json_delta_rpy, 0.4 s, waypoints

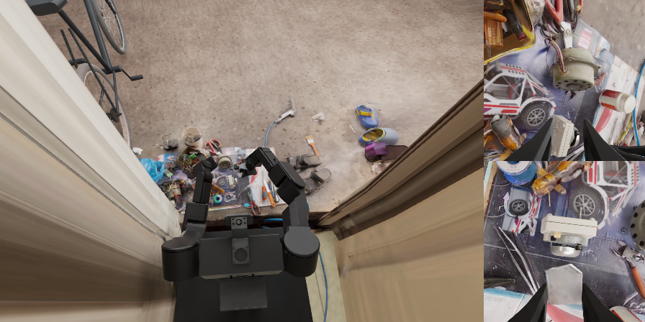R 520 -34 112, -9 47 -88, 96 27 4, 29. L 561 130 170, 54 -30 -79, 34 -78 53, 27. Camera -134 7 1438, 49 -3 -87, -5 -100 0

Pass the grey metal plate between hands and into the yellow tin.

{"right": {"position": {"x": 16.6, "y": 34.3, "z": 30.8}, "rotation": {"roll": 6.5, "pitch": -0.1, "yaw": 5.9}, "grip": 0.18}, "left": {"position": {"x": -21.5, "y": -33.1, "z": 14.0}, "rotation": {"roll": -10.4, "pitch": -2.3, "yaw": -4.9}, "grip": 0.28}}
